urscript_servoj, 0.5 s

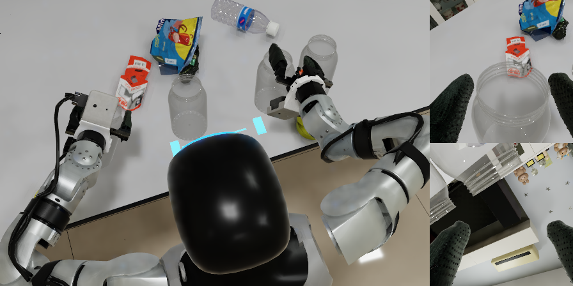R joints -52 -70 87 -16 -66 55 29, 397 -220 185, 99 -6 -15, 14 83 54, 74. L joints -45 70 -43 -16 -62 33 15, 395 142 149, 87 -28 -40, -42 -85 -31, 68. Camera -213 107 967, 50 -15 -85, -28 -96 0
servoj([-0.9068, -1.2254, 1.5143, -0.2768, -1.1459, 0.9529, 0.4980]) # right
rq_move(1) # right
servoj([-0.7905, 1.2300, -0.7480, -0.2763, -1.0831, 0.5781, 0.2668]) # left
rq_move(20) # left

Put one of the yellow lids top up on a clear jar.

servoj([-0.4521, -1.3381, 0.8212, -0.4370, -0.0058, 0.7369, -0.1111]) # right
rq_move(0) # right
servoj([-0.4641, 1.1608, -0.5956, -0.4597, -1.1771, 0.3012, 0.4341]) # left
rq_move(56) # left
